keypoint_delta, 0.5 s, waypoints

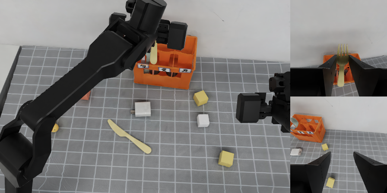R 290 580 300, -1 70 71, 100 0 1, 47. L 23 551 504, 25 52 82, 96 -7 -26, 20. Camera 833, 0 89 46, 100 0 0

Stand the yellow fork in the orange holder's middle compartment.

R500500500496500500505500500 L534598519485479516523476507
